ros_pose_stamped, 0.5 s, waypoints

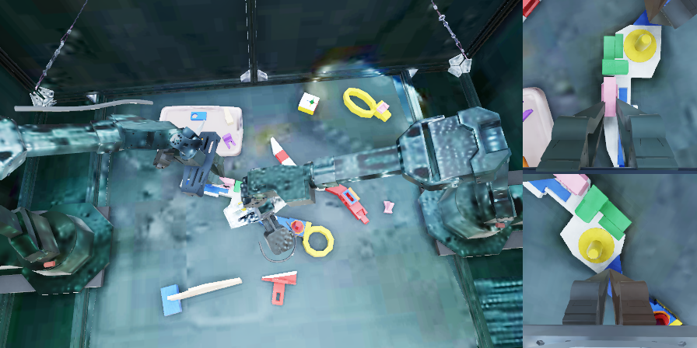R 43 22 26, 2 1 -100, 37 -93 -1, 0. L 126 105 47, -10 -32 -94, -95 31 0, 11. Camera -168 27 795, 37 -3 -93, -9 -100 -1
right_pose: {position: {x: 0.0429, y: 0.0218, z: 0.0263}, orientation: {x: -0.982, y: -0.191, z: -0.009, w: 0.005}}
right_gripper: {position: 0.0000}
left_pose: {position: {x: 0.1264, y: 0.1048, z: 0.0469}, orientation: {x: 0.578, y: -0.798, z: 0.101, w: 0.138}}
left_gripper: {position: 0.0112}

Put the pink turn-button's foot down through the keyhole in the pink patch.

right_pose: {position: {x: 0.0411, y: 0.0175, z: 0.0158}, orientation: {x: -0.983, y: -0.182, z: -0.004, w: -0.003}}
left_pose: {position: {x: 0.1255, y: 0.1067, z: 0.0456}, orientation: {x: 0.573, y: -0.802, z: 0.099, w: 0.138}}
left_gripper: {position: 0.0000}
